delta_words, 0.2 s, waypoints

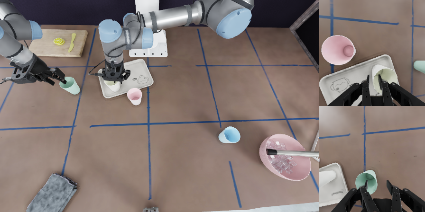R -500 614 397, 14 99 1, -99 14 -4, 64. L -199 626 427, -14 99 0, -99 -14 -4, 31. Camera 704, 4 91 41, 100 -5 0

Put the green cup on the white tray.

R right 4 down 29 away 3 tipaway 0 close 42 L right 15 up 46 near 8 open 41
